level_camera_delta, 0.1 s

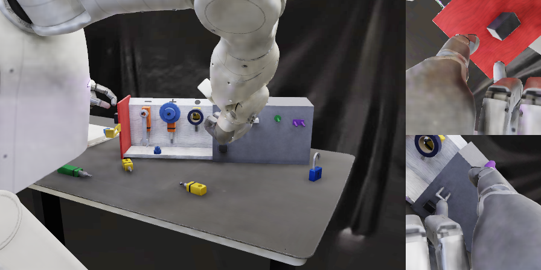R 48 231 939, -34 -1 94, 1 -100 0, 46, tips -48 -72 199, -44 -125 197, -23 -77 97, -3 -80 91, 15 -86 82. L -279 246 1118, 81 55 -19, 17 9 98, 36, tips -44 76 198, -43 120 198, -20 77 100, 0 78 93, 19 82 85. Camera 397, 0 29 96, 100 0 0

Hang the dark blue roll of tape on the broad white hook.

R491504510500500503514t498505501i498494501 L500500500500500500504t500501500i500499500
